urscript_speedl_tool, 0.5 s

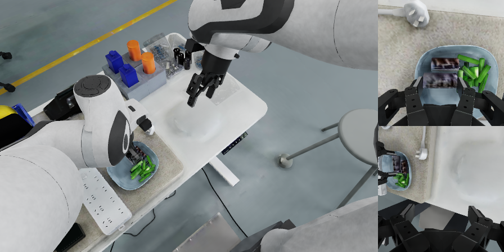R 38 580 430, -28 91 -31, 62 42 66, 85. L -180 688 302, 0 100 1, 70 0 -71, 53. Camera 781, 1 86 50, 100 -1 0

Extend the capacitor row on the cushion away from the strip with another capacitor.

speedl(in_tool([0.000, 0.000, 0.000, 0.00, 0.00, 0.00]), a=5) # right
rq_move(0) # right
speedl(in_tool([-0.106, -0.004, -0.032, 0.00, 0.00, 0.01]), a=5) # left
rq_move(217) # left
